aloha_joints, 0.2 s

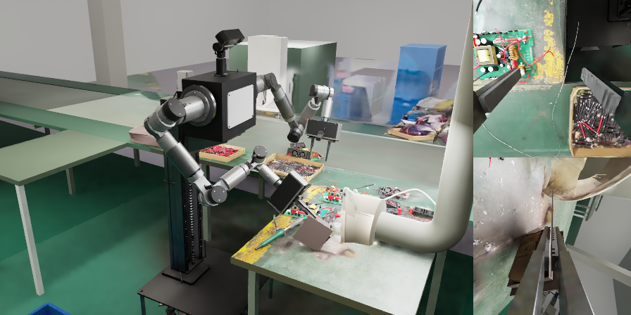R joints 127 -101 -154 -84 -27 90 -32, 523 -64 96, 85 -11 -51, 52 11 85, 2. L joints -108 -64 98 -132 -61 131 45, 388 386 169, -3 -25 -97, -100 6 1, 70. Torso joints 621. Base. Camera 950 -1443 851, -45 82 -34, 88 48 0
[-1.884, -1.120, 1.713, -2.312, -1.066, 2.279, 0.779, 0.76, 2.222, -1.759, -2.695, -1.469, -0.471, 1.571, -0.550, 0.03, 0.621, 0.000, 0.000, 0.000]

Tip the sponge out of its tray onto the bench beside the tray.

[-1.884, -1.120, 1.713, -2.312, -1.066, 2.279, 0.779, 0.76, 2.147, -1.856, -2.758, -1.274, -0.692, 1.516, -0.520, 0.00, 0.621, 0.000, 0.000, 0.000]
